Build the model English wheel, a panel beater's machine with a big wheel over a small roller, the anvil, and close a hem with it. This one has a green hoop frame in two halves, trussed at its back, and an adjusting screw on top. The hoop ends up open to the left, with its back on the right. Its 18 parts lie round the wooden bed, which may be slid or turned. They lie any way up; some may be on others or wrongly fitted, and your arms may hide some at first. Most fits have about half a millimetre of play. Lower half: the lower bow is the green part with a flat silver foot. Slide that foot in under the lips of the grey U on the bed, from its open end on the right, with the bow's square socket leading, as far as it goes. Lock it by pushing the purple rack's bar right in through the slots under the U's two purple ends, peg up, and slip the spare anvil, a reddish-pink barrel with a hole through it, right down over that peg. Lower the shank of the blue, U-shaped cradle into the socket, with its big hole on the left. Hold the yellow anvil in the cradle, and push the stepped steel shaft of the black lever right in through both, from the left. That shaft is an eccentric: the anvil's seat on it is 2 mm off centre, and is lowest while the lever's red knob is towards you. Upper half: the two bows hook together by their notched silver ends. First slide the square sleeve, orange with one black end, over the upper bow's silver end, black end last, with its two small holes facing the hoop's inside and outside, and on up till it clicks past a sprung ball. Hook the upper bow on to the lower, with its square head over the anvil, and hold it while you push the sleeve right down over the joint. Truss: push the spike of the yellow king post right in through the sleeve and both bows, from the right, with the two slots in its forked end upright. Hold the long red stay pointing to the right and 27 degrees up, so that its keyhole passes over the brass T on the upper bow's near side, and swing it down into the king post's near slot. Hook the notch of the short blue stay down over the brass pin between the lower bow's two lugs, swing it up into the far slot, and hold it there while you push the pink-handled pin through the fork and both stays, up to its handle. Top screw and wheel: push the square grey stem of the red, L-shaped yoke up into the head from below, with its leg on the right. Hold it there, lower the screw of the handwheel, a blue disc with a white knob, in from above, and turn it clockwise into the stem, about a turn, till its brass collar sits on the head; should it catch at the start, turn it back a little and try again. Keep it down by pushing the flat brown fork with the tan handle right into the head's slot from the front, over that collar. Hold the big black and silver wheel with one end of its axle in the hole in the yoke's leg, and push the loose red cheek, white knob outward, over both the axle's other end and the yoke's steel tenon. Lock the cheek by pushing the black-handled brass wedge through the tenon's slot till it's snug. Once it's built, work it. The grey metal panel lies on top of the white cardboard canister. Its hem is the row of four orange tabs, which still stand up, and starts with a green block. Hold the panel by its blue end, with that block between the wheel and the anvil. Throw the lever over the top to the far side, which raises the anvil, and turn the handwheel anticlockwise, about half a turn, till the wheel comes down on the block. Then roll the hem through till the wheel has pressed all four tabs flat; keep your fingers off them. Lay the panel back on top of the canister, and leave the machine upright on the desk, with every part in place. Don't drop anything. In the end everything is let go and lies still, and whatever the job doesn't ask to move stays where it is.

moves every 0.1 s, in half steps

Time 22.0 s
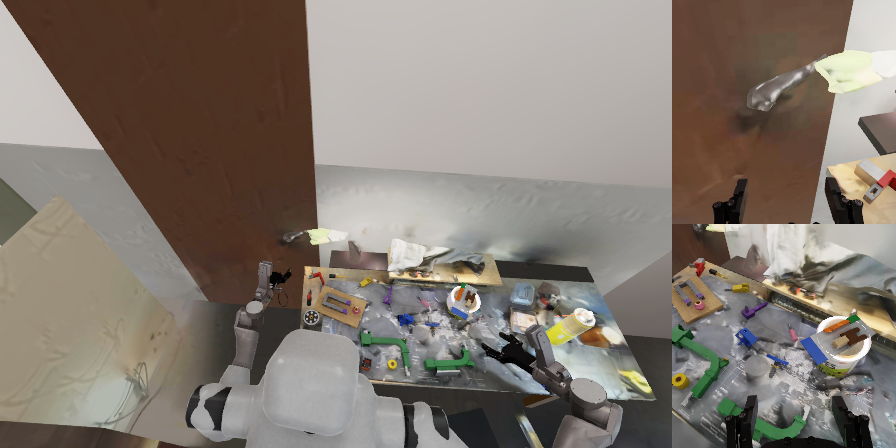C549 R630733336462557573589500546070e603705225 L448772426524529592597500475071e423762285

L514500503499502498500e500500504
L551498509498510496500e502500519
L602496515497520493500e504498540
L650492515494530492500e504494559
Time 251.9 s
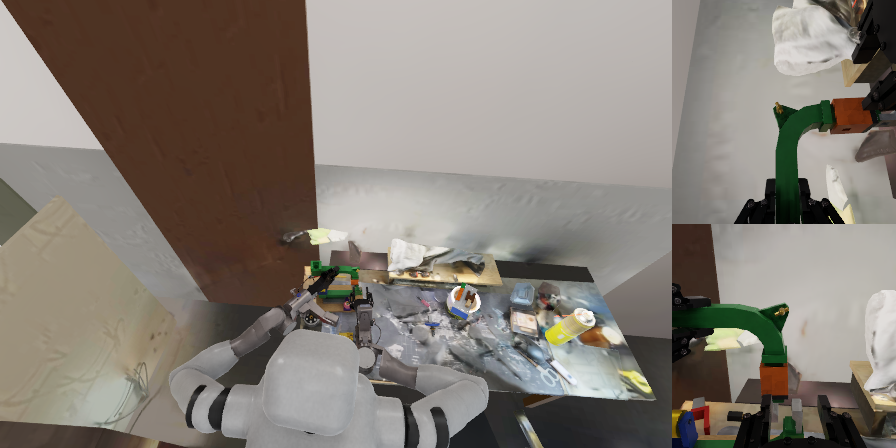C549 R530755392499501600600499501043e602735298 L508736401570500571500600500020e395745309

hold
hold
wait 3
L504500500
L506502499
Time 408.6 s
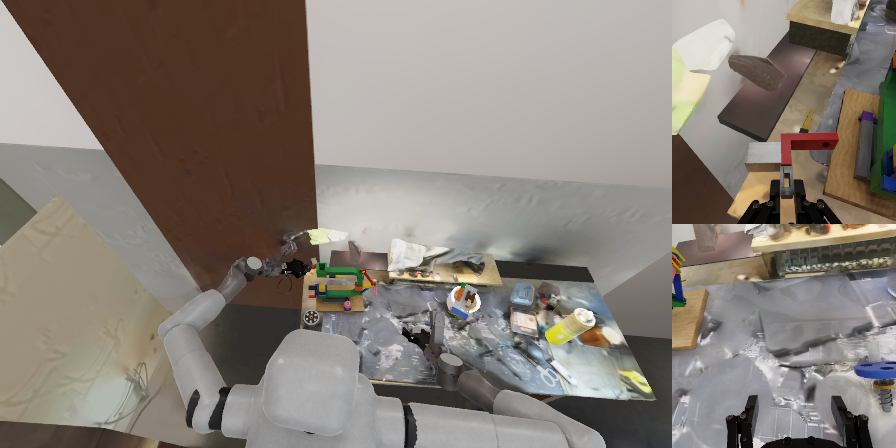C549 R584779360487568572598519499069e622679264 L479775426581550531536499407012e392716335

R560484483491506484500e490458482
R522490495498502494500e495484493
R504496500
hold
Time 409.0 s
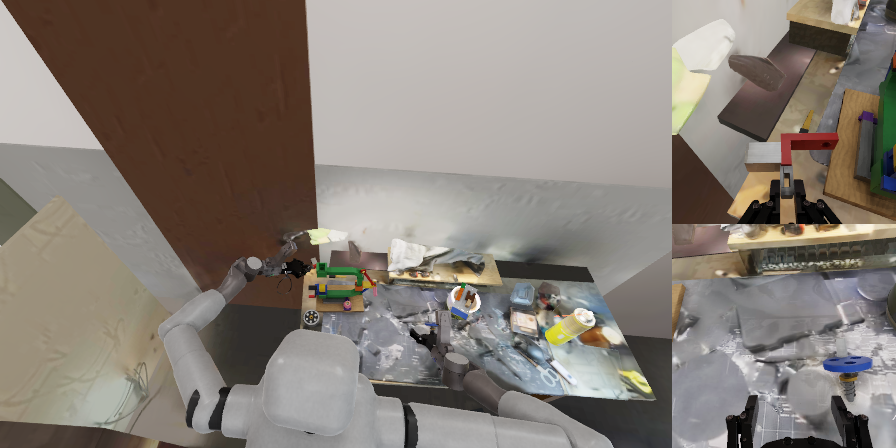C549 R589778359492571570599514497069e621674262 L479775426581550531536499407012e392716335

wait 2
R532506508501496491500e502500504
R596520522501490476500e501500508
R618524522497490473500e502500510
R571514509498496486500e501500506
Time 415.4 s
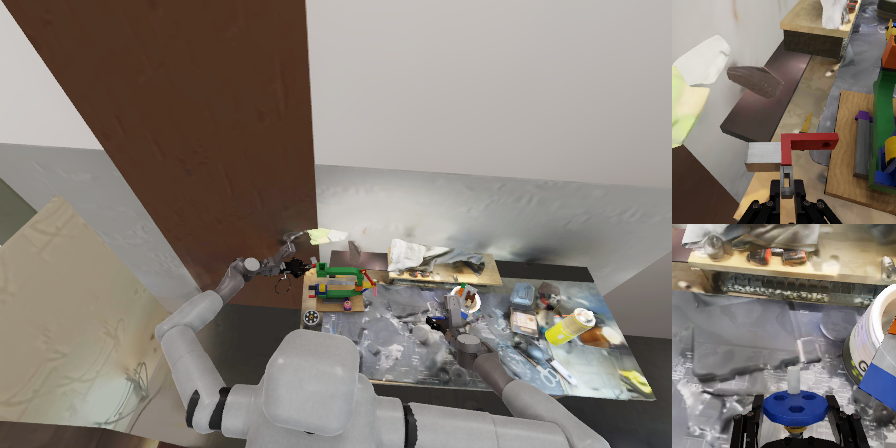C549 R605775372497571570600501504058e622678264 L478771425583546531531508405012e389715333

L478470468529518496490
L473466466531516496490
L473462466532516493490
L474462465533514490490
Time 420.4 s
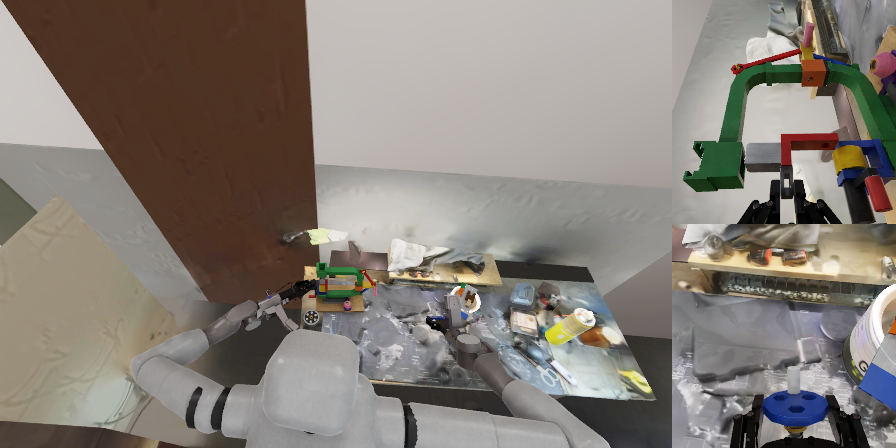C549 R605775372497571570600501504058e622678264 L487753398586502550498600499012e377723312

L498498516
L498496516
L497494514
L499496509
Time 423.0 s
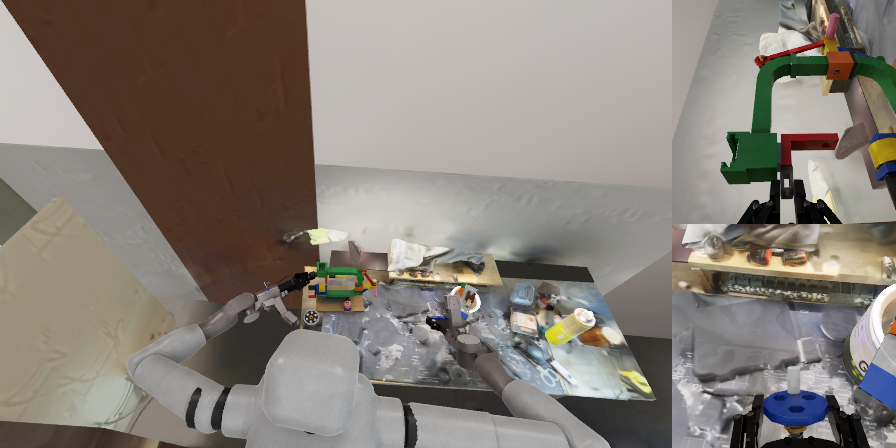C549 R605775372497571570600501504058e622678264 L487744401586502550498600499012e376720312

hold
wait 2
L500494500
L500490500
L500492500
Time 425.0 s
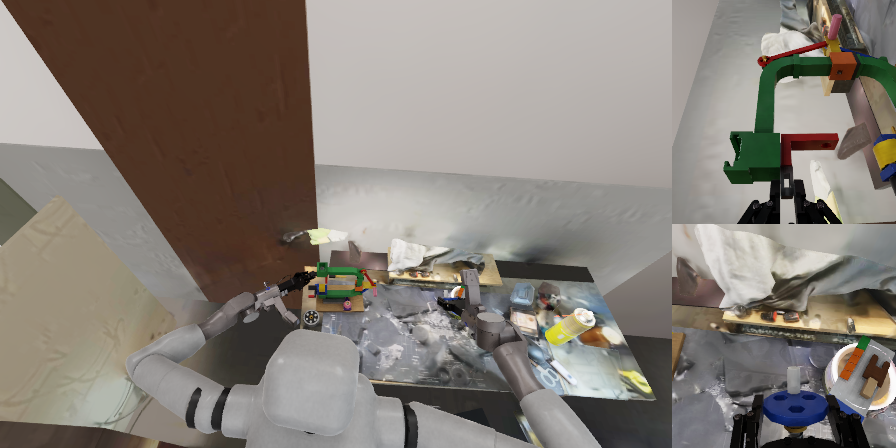C549 R605735372497571570600501504058e614665248 L487743401586502550498600499012e376720312

hold
R500502504e503504501
R496506515506500499490e509516507
R488508533513500501490e517534514
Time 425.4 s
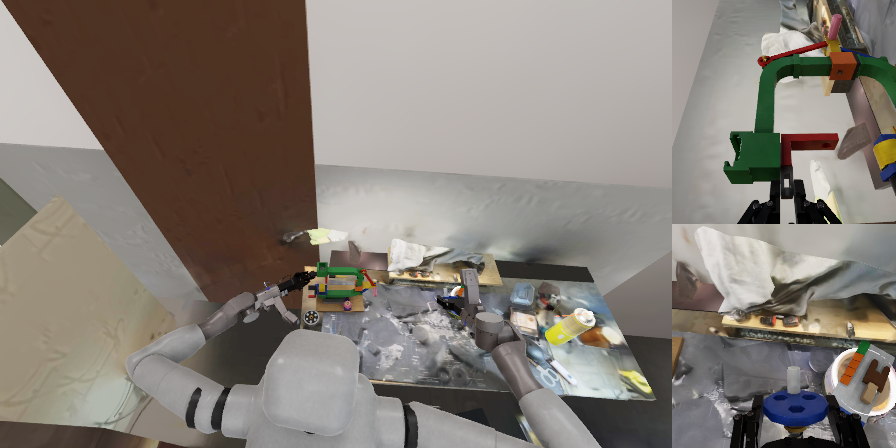C549 R605736374497569573600500504058e615667250 L487743401586502550498600499012e376720312

R476514545516498502490e525552524
R459512561523496503490e530566535
R443508574528494503490e529576548
R421504584530492505490e527582564
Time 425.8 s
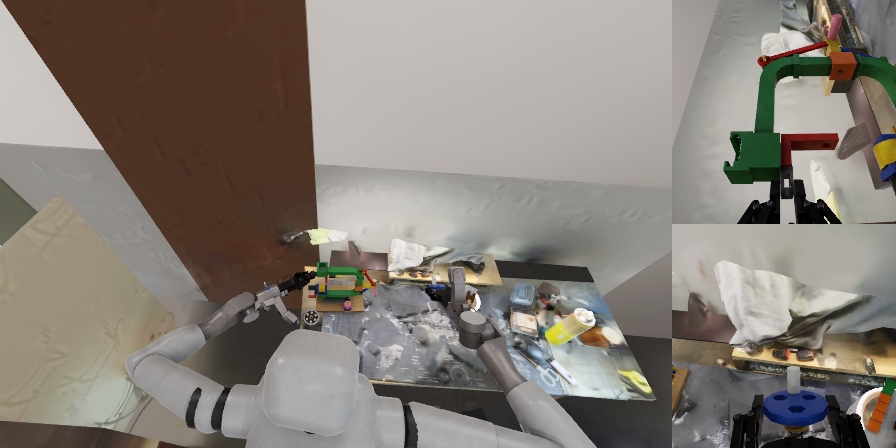C549 R596737387495555584600500507058e621680258 L487743401586502550498600499012e376720312

R399492589534490507490e522584578
R374480586536488508490e512584590
R352466581539484510490e503578603
R330448570540480511490e491570612
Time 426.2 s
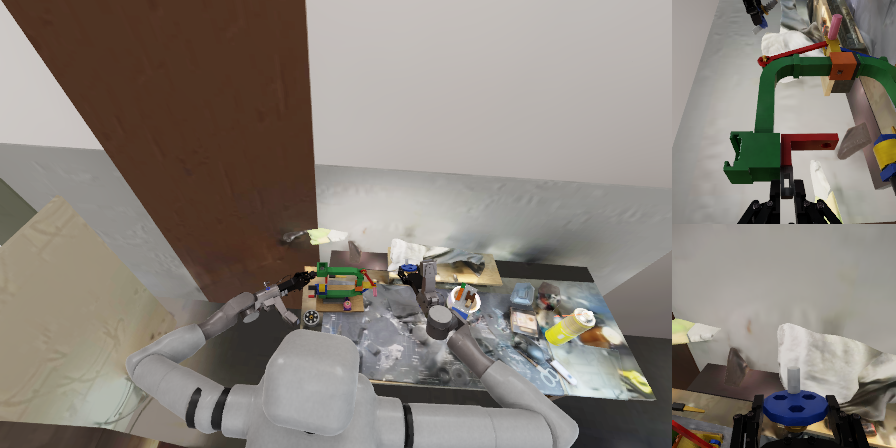C549 R570731405484529594599502516058e623696276 L487743401586502550498600499012e376720312

R318436552540480511490e479560620
R307426532540478511490e467546623
R305420511539476514490e458532620
R313418490537474515490e453518614
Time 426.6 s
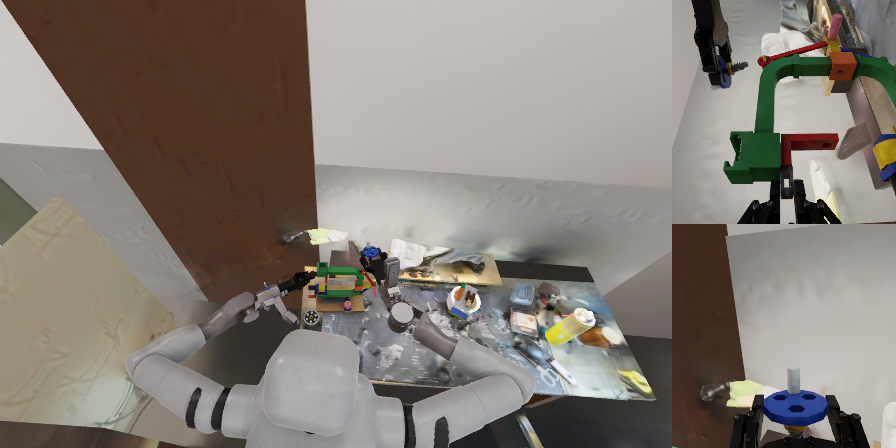C549 R532716410469499595595504531058e616705300 L487743401586502550498600499012e376720312

R325424472533474512490e448508603
R346432461529476512490e447500590
R368442456524476510490e452494575
R395454458518480507490e458490559
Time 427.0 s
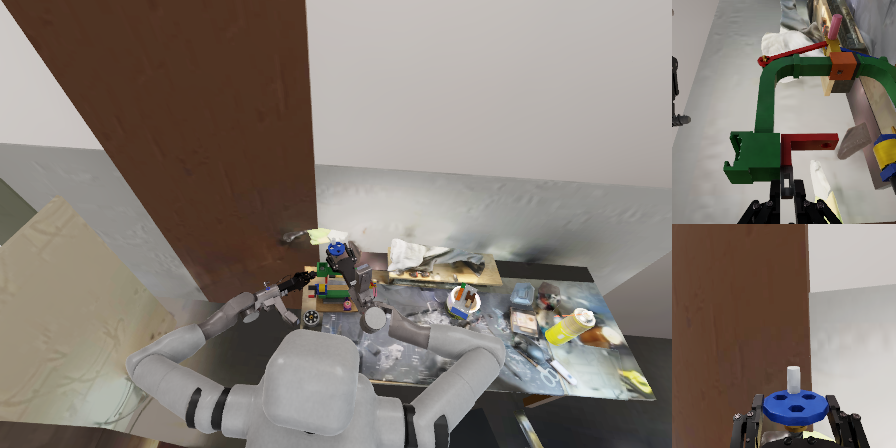C549 R503702402455478586588504547058e607705317 L487743401586502550498600499012e376720312

R426466464514486507490e466490543
R456482478508492503490e480494524
R483494492e493496509
hold
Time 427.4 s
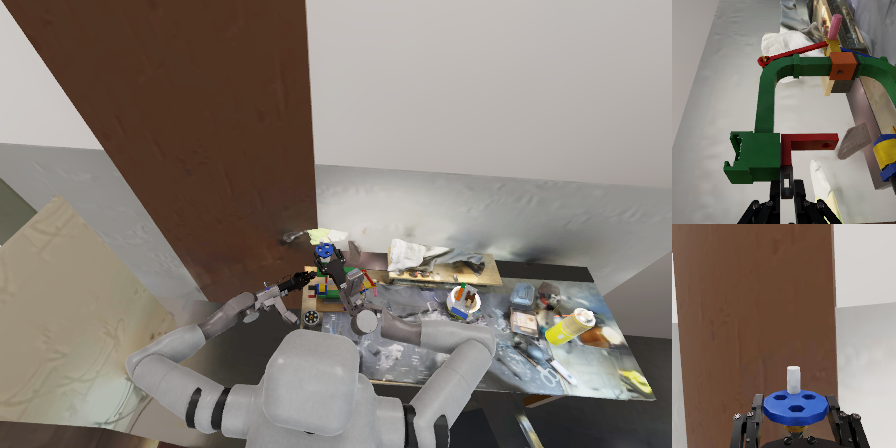C549 R495699398451473583585504552058e603704322 L487743401586502550498600499012e376720312

hold
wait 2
R499512503
R496524506
R497534508
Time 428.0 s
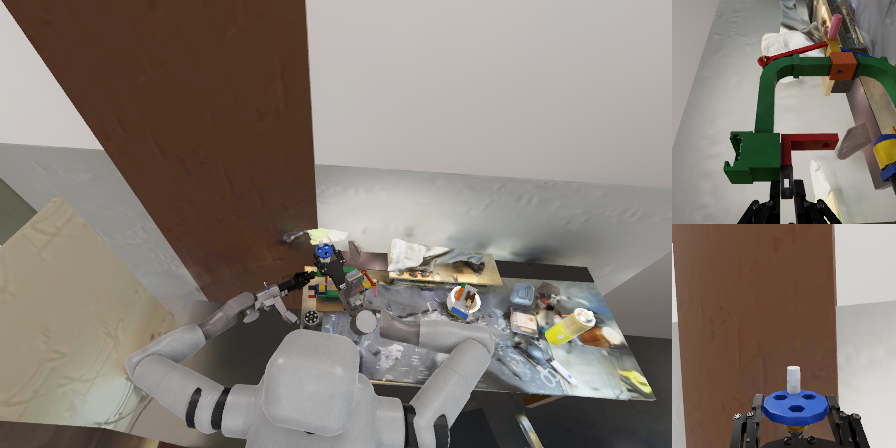C549 R495701399451472583585503552058e602705322 L487743401586502550498600499012e376720312

R497532508
R498520505
R499518503
R497520503
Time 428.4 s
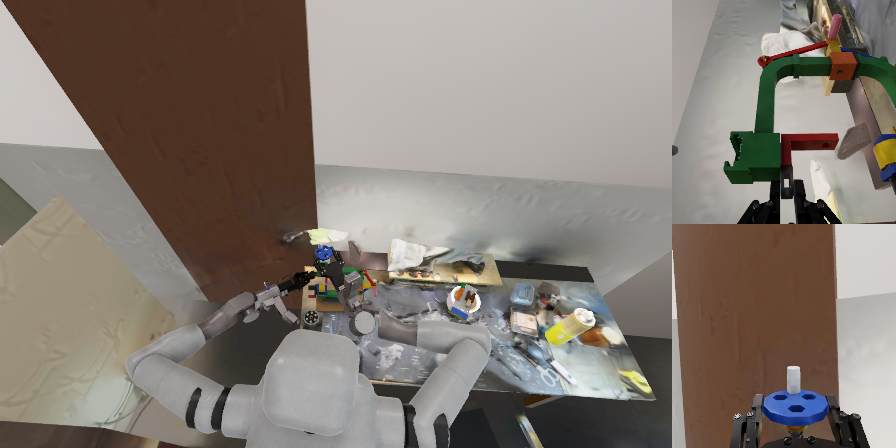C549 R494705399451472583585503552058e601707323 L487743401586502550498600499012e376720312

R498524505
R498522505
R498520505
R497518503
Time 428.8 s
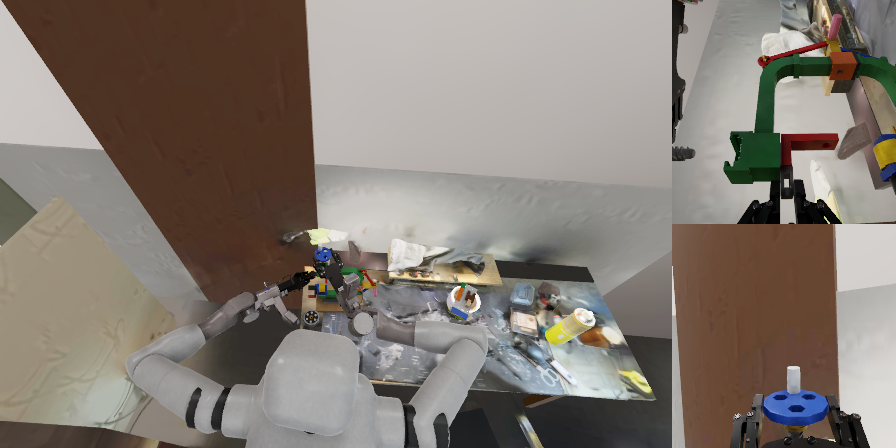C549 R494709400451472583586504552058e600709323 L487743401586502550498600499012e376720312

R499514503
R499512503
R499514503
R499514503
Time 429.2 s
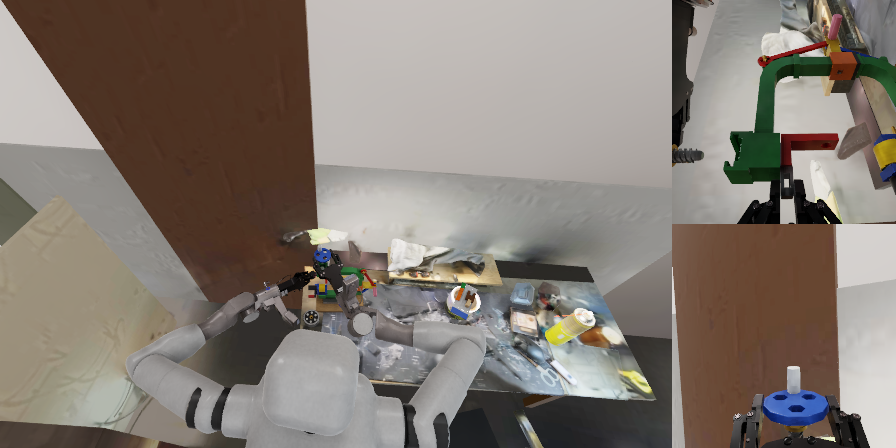C549 R493711401451472583586504552058e599710324 L487743401586502550498600499012e376720312

R499514503
R498512501
R498512501
R499512503
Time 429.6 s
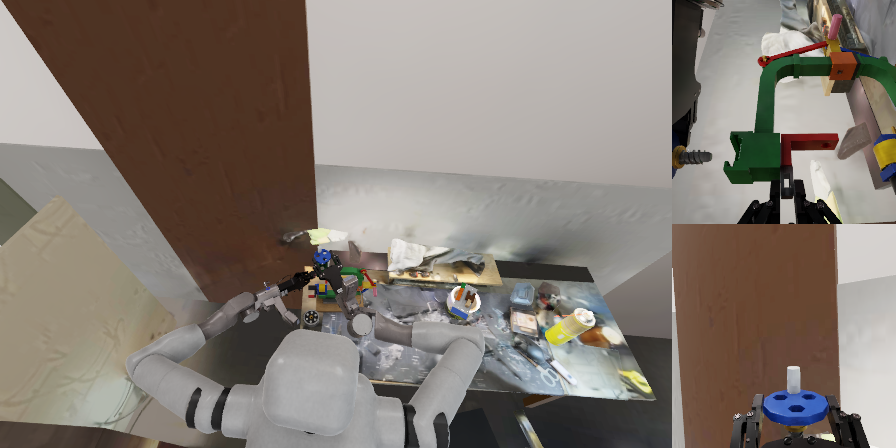C549 R493713401451472583586504552058e598711324 L487743401586502550498600499012e376720312

R499512503
R499512503
R499512503
R499512503
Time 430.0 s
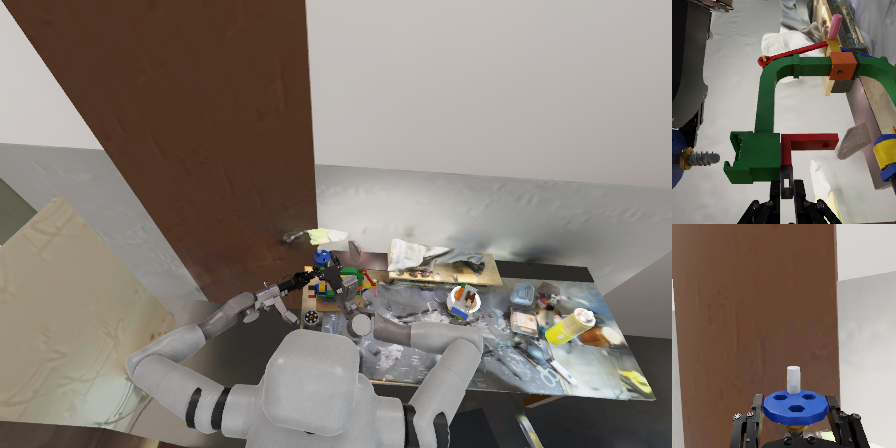C549 R493714402451472583586504552058e598711324 L487743401586502550498600499012e376720312

R499512503
R500508500
R500506500
hold
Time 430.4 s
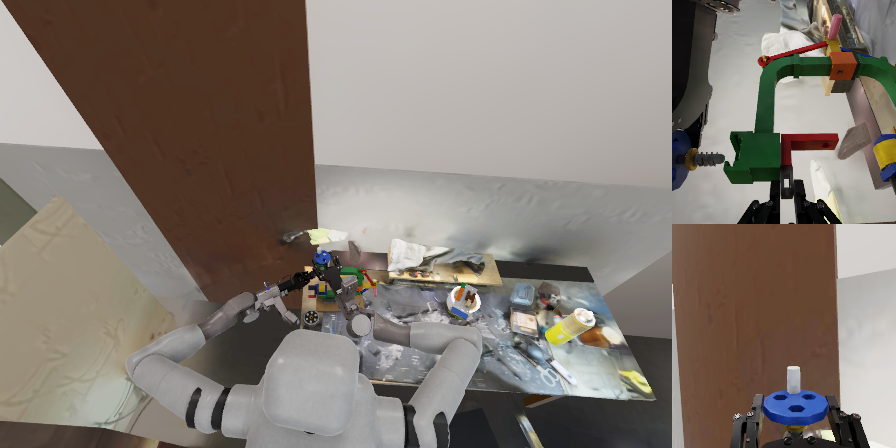C549 R493715402451472583586504552058e597712324 L487743401586502550498600499012e376720312

hold
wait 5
R499502498
R501502497
R502506499
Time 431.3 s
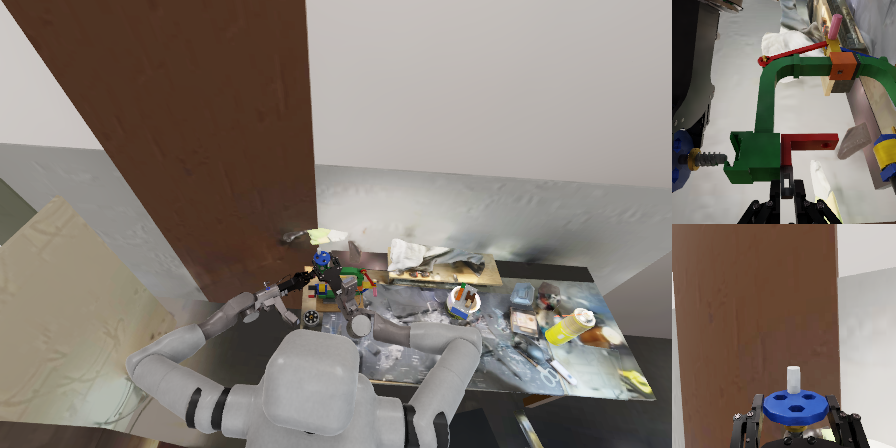C549 R493716401451472583585504552058e597712324 L487743401586502550498600499012e376720312

R502506499
R503510501
R501510502
R501510502
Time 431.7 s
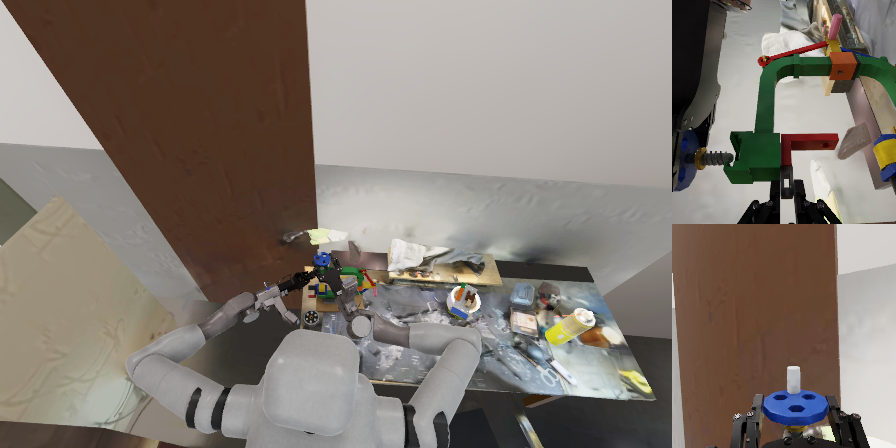C549 R493718402451472583585504552058e597713324 L487743401586502550498600499012e376720312

R500508500
R500508500
R500510500
R503506501
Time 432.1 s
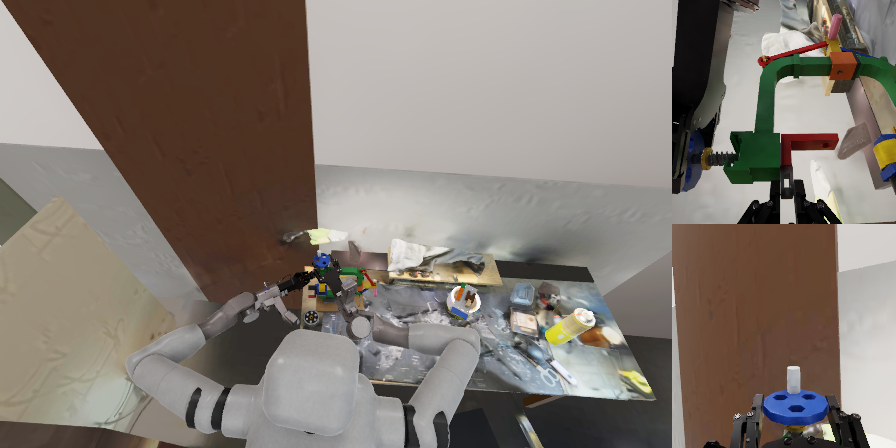C549 R493719401451472583585504552058e597714324 L487743401586502550498600499012e376720312

R503508501
R501508502
R500510500
R500506500
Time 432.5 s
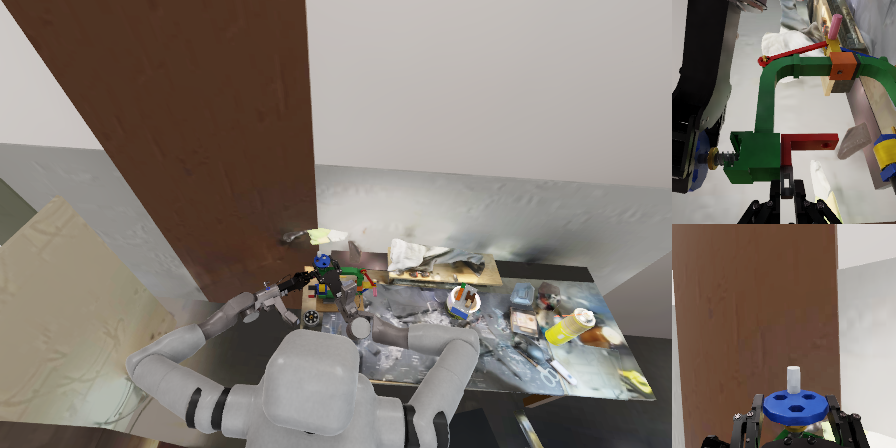C549 R493721401451472583585504552058e596714324 L487743401586502550498600499012e376720312

R500508500
R501508502
R501510502
R502506499
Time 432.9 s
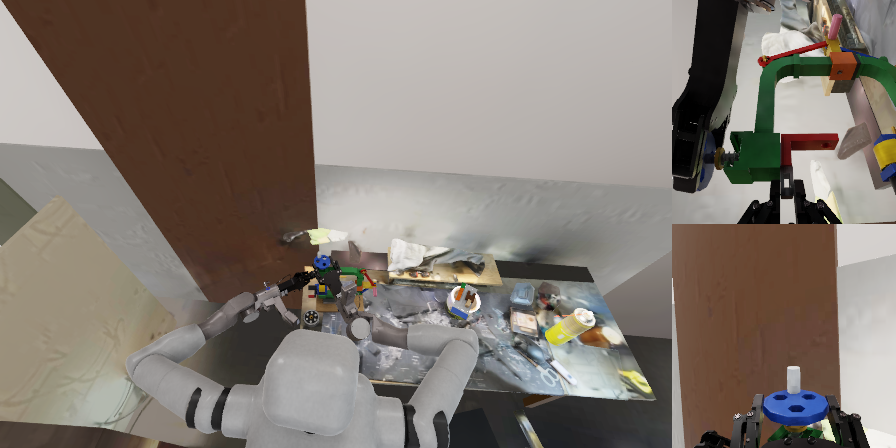C549 R493722402451472583586504552058e596715324 L487743401586502550498600499012e376720312

R500506500
R500508500
R500510500
R500508500
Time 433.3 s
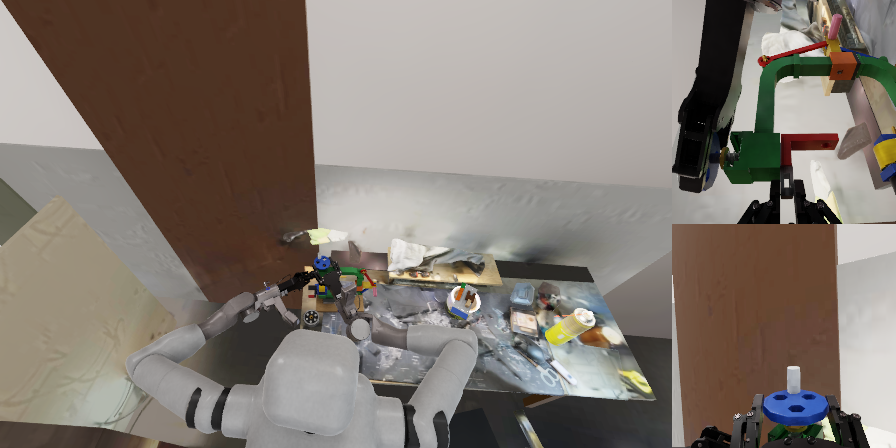C549 R493724402451472583586504552058e596716324 L487743401586502550498600499012e376720312

R500508500
R500508500
R500510500
R500506500
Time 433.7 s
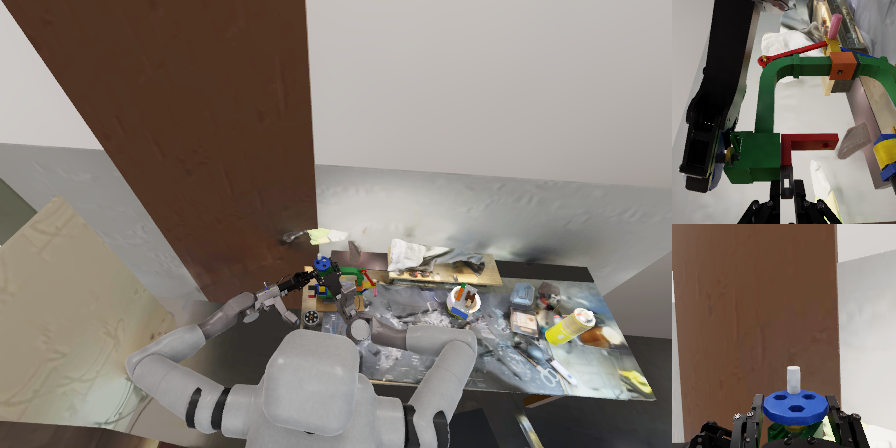C549 R493725402451472583585504552058e595716324 L487743401586502550498600499012e376720312

R500506500
R500506500
R500506500
R502504499
R502504499
R500504500
R500504500
R500504500
R500504500
R500504500
R500504500
R500500500
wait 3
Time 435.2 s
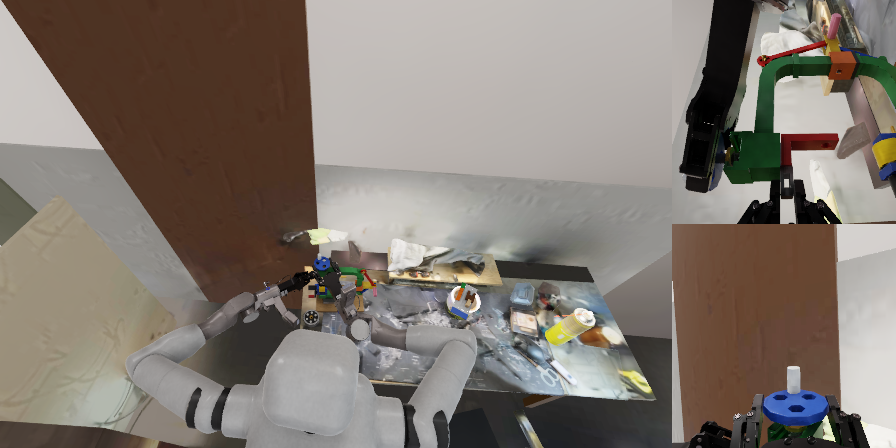C549 R493725402451472583586504552058e595716324 L487743401586502551498600499012e375720312

R500498500500500500514
R500496500
R502494499503500501509
R503494501
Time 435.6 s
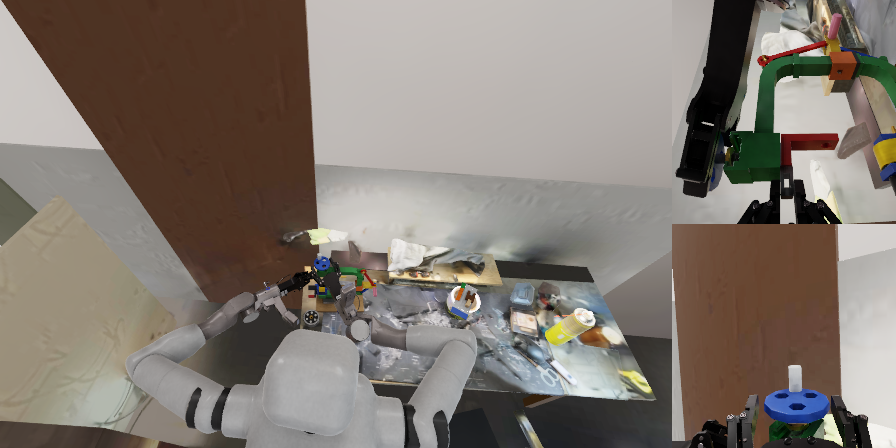C549 R492725401451472583585504552068e595716324 L487743401586502551498600499012e375719312

R503496501
R503496501
R508498492
R511500485
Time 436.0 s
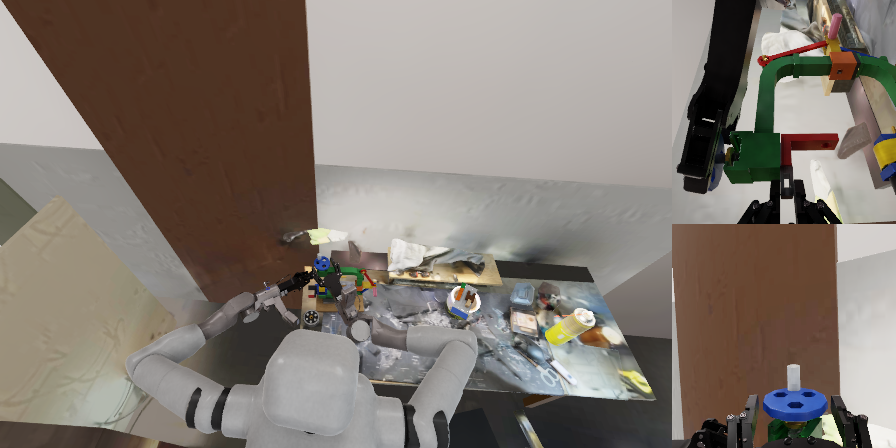C549 R493725401451472583586503552068e596716323 L487743401586502551498600499012e375719312

R512504482
R508502488
R507500491
R509498490
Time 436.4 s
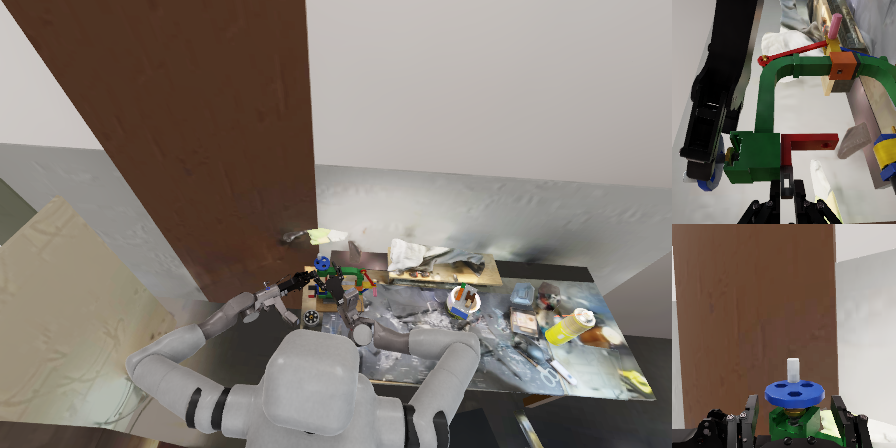C549 R495726398451472583586503552068e597717322 L487743401586502551498600499012e375719312

R508500488
R508500488
R507500491
R508500492
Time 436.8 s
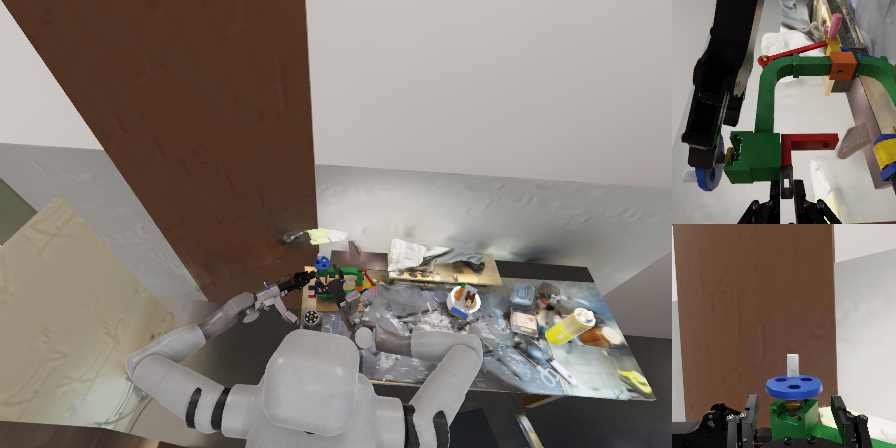C549 R496727396451472583586503552068e599717321 L487743401586502551498600499012e375719312

R506498493
R506498493
R505498491
R505498491
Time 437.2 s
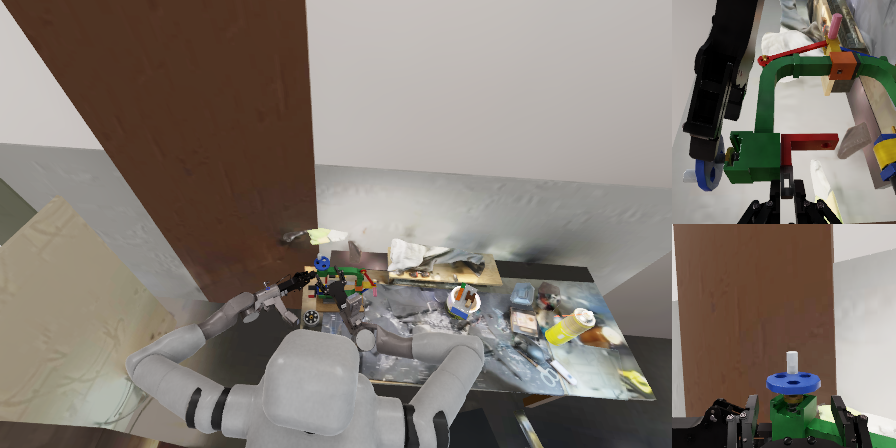C549 R497728394451472583586503552068e600717320 L487743401586502551498600499012e375719312

R505498491
R506498493
R508498492
R508498492
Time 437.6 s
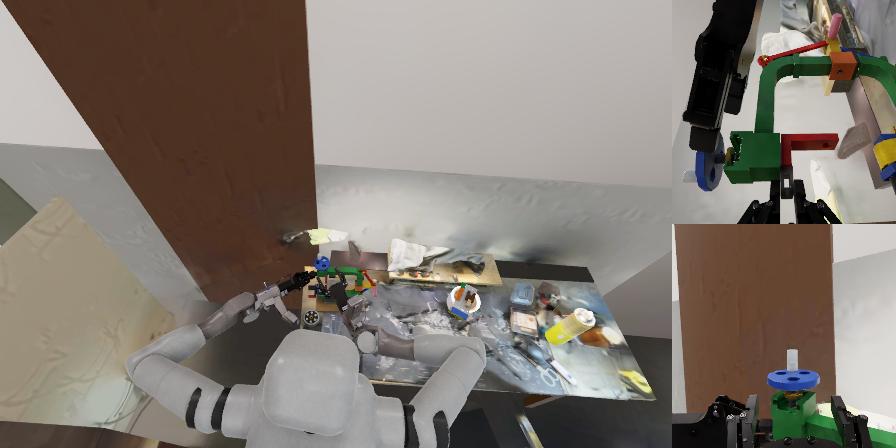C549 R498728393451472583586503552068e600717319 L487743401586502551498600499012e375719312

R506500493
R506500493
R504498494
R501496497
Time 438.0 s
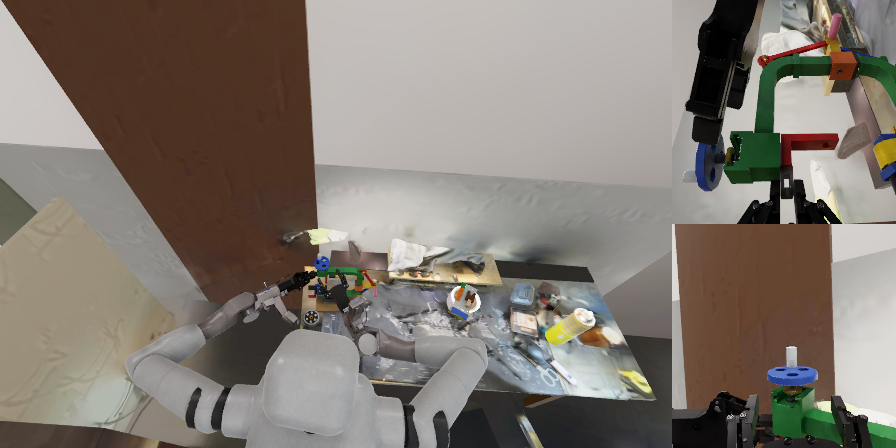C549 R499729391451472583586503552068e601717318 L487743401586502551498600499012e375719312

R500494500
R501494502
R500494500
R500496500
R501494502
R503494501
R503494501
R500494500
R500494500
R500494500
R501494502
R501494502
R501496502
R500496500
R500494500
R501494502
R501494502
R501496502
R501496502
R500494500
R500494500
R500494500
R501494502
R503472501499494498491
R502450499495488493491
R507438497493480490485
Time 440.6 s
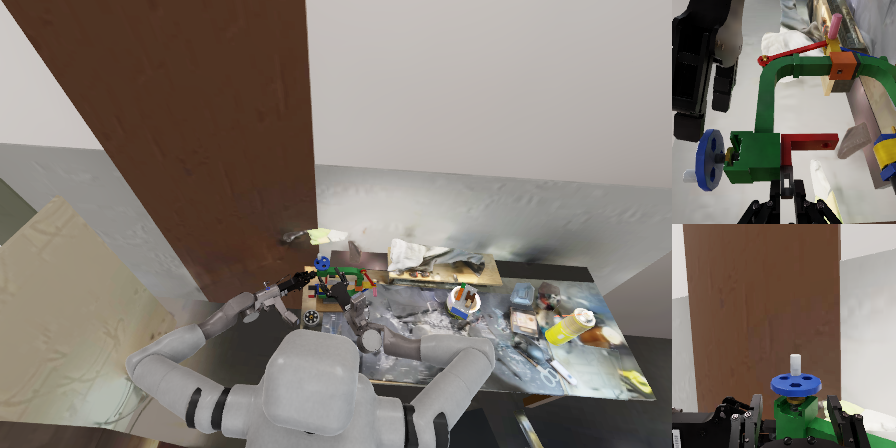C549 R498724391444478580582503558059e605711316 L487743401586502551498600499012e375720312

R507438491492472486489
R512446497491472484484
R512452502491474484489
R509464511491474484484
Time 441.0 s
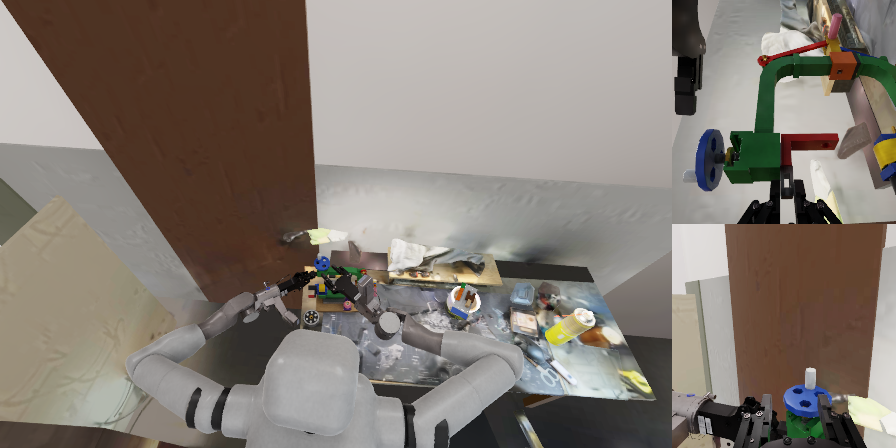C549 R498717389426493567567501574041e613699308 L487743401586502551498600499012e375720312

R508470518491472484489
R510482528495480489488
R508488534499488492493
R501500528497490493500
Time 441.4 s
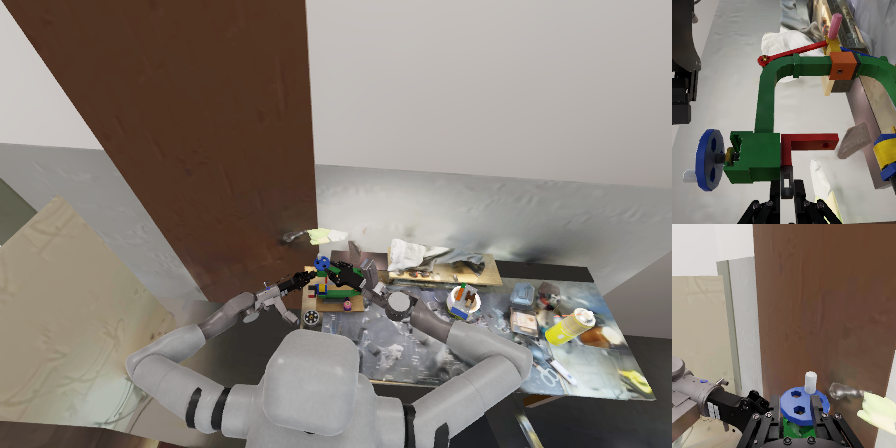C549 R499716393417503555555501583028e614694308 L487743401586502551498600499012e375720312

R499496524498490494500
R500498522498492494500
R502494514
R498494512
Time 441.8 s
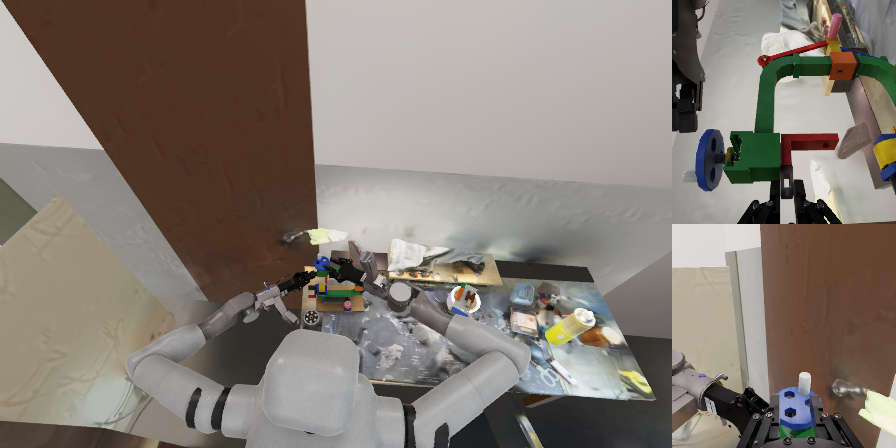C549 R498717396414507551551501586028e613693310 L487743401586502551498600499012e375720312

R495498513
R495498513
R495500513
R496500510
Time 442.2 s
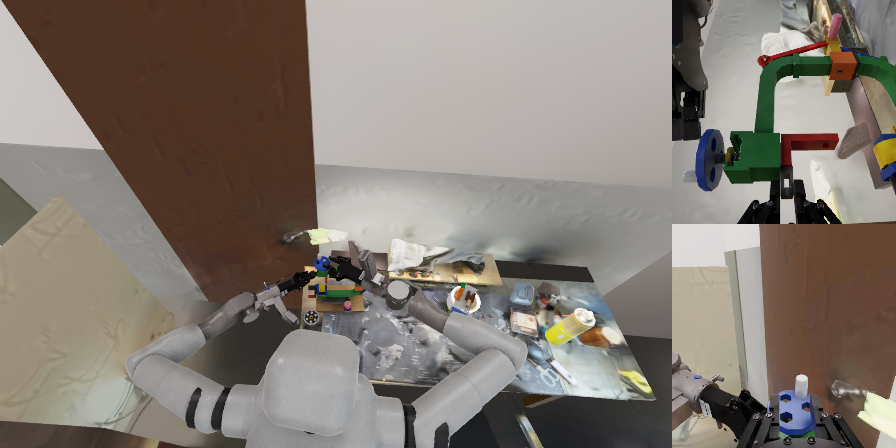C549 R497718398414507551551501586028e612693312 L487743401586502551498600499012e375720312

R496500510
R496498510
R496498510
R498498510
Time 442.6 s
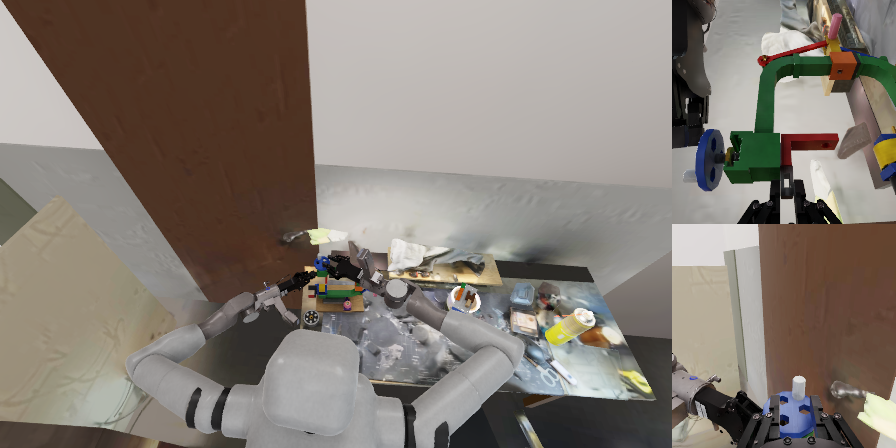C549 R496718400414507551551501586028e611693313 L487743401586502551498600499012e375720312

R498500510
R496498510
R496498510
R496498510
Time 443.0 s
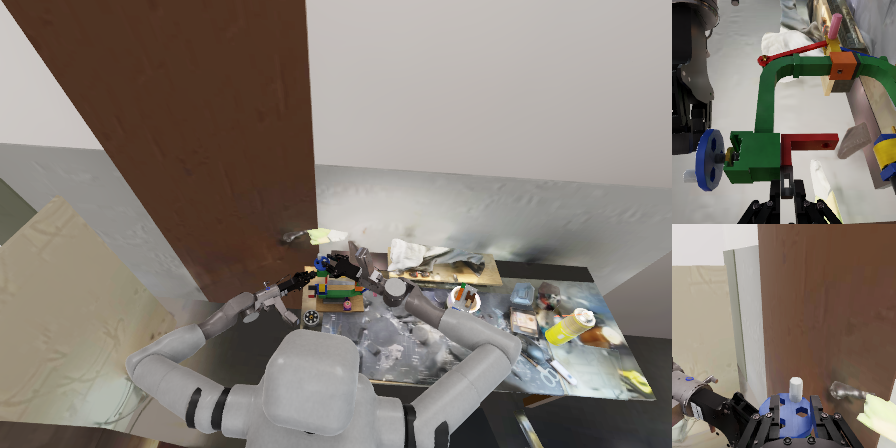C549 R496719401414507551551501586028e610693315 L487743401586502551498600499012e375720312

R498500510
R499498507
R500496504
R499496503
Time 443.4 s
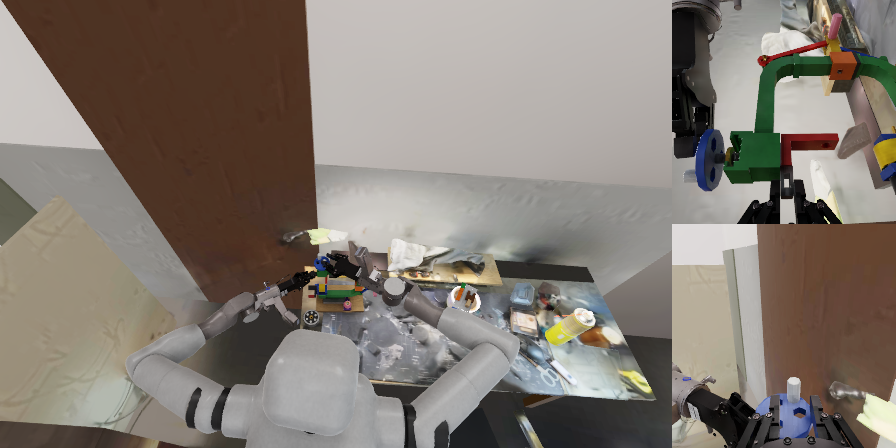C549 R495719402414507551551501586028e609694316 L487743401586502551498600499012e375720312

R499496503
R501494502
R502494504
R502494504
R501494502
R501494502
R501494502
R501494502
R501494502
R501496502
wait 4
R495502504
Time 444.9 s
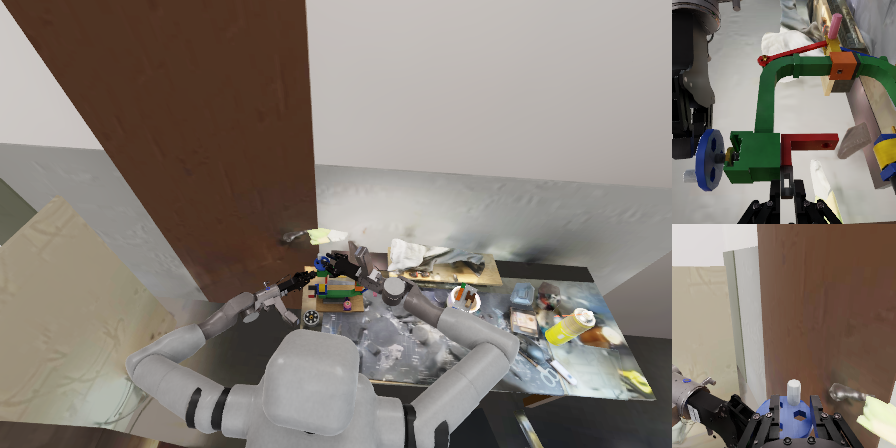C549 R495719402414507551551501586028e609694316 L487743401586502551498600499012e375720312

R492502506
R489504505
R490504507500498500500
R492504506
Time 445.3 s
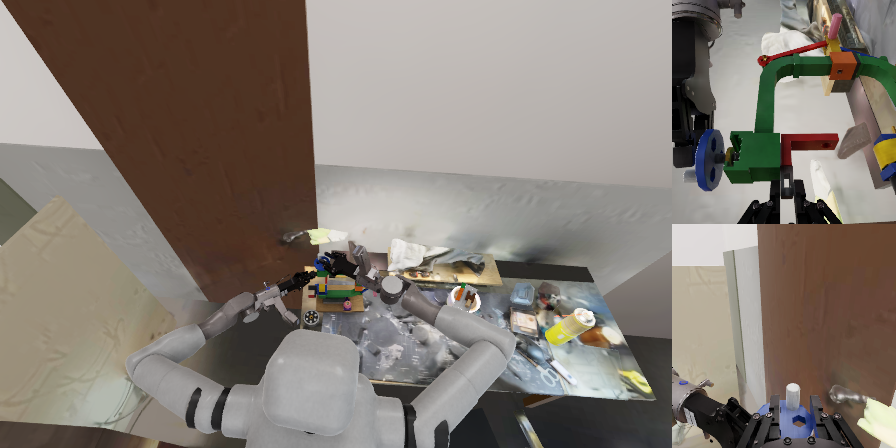C549 R493719404414507551551500586028e608694318 L487743401586502551498600499012e375720312

R491502504
R492502501
R493502503
R493504505
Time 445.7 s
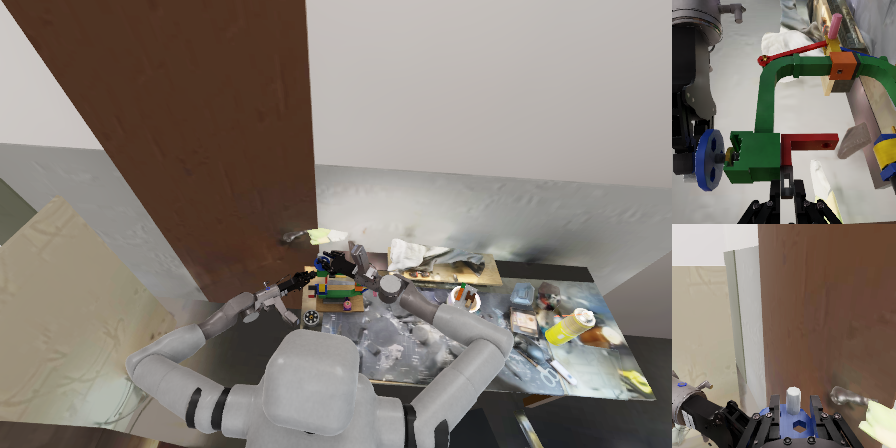C549 R492719404414507551551500586028e607694319 L487743401586502551498600499012e375720312

R492502506
R491502504
R489502505
R489504505
